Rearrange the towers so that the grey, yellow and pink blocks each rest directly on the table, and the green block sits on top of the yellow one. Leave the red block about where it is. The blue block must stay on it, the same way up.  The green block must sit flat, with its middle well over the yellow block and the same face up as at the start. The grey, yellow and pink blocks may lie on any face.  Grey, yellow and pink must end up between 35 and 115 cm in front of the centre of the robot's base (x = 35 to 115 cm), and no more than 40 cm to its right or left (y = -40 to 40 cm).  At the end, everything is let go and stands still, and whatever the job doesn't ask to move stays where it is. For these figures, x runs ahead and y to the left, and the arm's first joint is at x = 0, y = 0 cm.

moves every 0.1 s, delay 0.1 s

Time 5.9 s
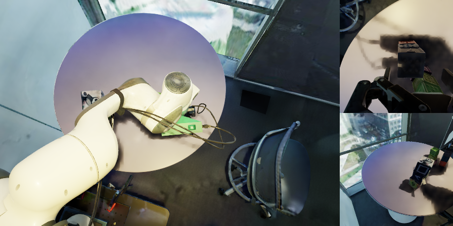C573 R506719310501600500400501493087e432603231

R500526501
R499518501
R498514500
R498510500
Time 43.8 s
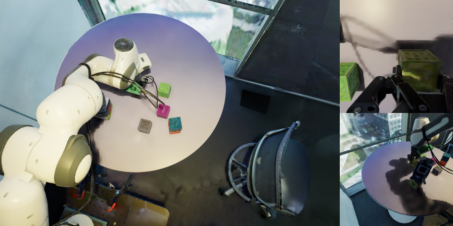C573 R457754364496600499405497532055e426632264

R503513510501502496490
R503513510501502496490
R503513510501502496490
R503512509501502495490
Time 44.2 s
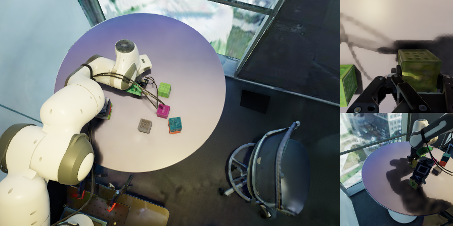C573 R457757364496600498405497532055e426634265

R502510509502502495490
R502507509502502495490
R502504508502502496490
R503503507501502496490
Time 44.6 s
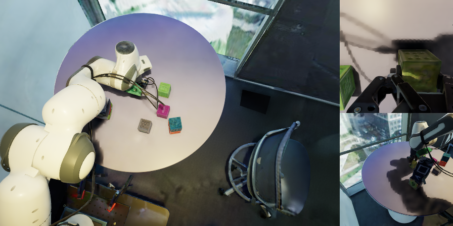C573 R457759364497600499405497532055e426635266

R503503507501502496490
R503503507501502496490
R503503507501502496490
R503503507501502496490
R503503506501502496490
R502503506501502497490
R500502504
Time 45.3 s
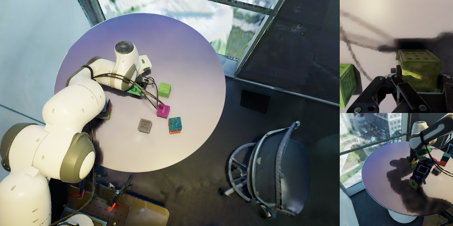C573 R457759365498600499405499533055e426636266

R500502504
R501502503
R501502503
R501502503
R501502503
R501502503
R500502502
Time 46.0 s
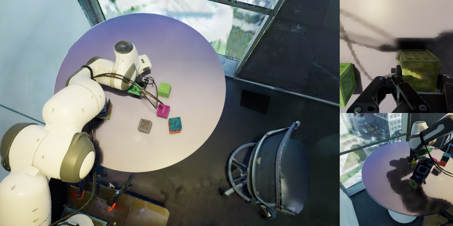C573 R457759366499600500406499533055e426636266

R500502502
R500502501
R500502501
R500502501
